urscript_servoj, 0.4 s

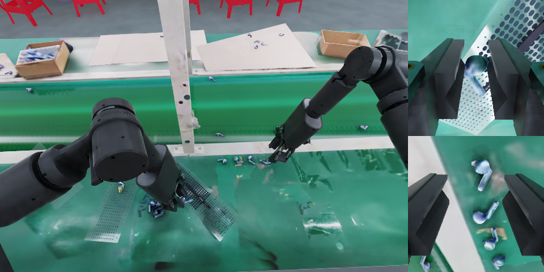R joints -30 82 73 -42 30 96 109, 641 -257 61, 4 19 -98, -98 20 0, 39. L joints -134 -109 148 -70 -35 99 -145, 488 27 63, -2 -18 -98, 98 -20 2, 16. Torso joints 111. Base. Camera 308 -45 613, 58 1 -81, 1 -100 -1
servoj([-0.5257, 1.4280, 1.2678, -0.7343, 0.5268, 1.6830, 1.8976]) # right
rq_move(128) # right
servoj([-2.3407, -1.9052, 2.5849, -1.2264, -0.6038, 1.7259, -2.5254]) # left
rq_move(203) # left
set_torso([0.111])
set_base([0.000, 0.000, 0.0000])

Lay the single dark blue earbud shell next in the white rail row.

rq_move(123) # right
servoj([-2.3364, -1.8883, 2.6235, -1.2637, -0.6565, 1.7181, -2.5502]) # left
rq_move(214) # left
set_base([0.000, 0.000, -0.0001])
